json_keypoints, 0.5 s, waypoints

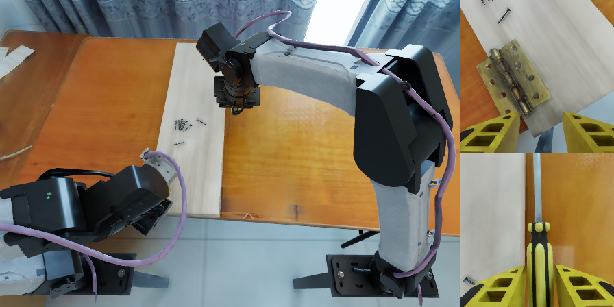R 399 -9 90, 43 4 -90, 1 -100 -3, 25. L 146 159 95, 50 -16 -85, -55 -82 -17, 37. Camera -32 -1 620, 46 1 -89, 1 -100 0
{"right": {"points": [347.6, -12.9, 198.3, 398.8, 14.0, 90.8, 399.4, -31.2, 89.2]}, "left": {"points": [85.7, 178.3, 197.5, 130.0, 135.2, 90.7, 161.6, 182.0, 100.3]}}

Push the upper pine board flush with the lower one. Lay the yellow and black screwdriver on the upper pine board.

{"right": {"points": [373.2, 43.0, 193.9, 423.9, 61.3, 85.0, 422.9, 22.1, 84.9]}, "left": {"points": [129.1, 201.6, 212.1, 147.5, 129.5, 112.7, 180.4, 182.6, 100.6]}}
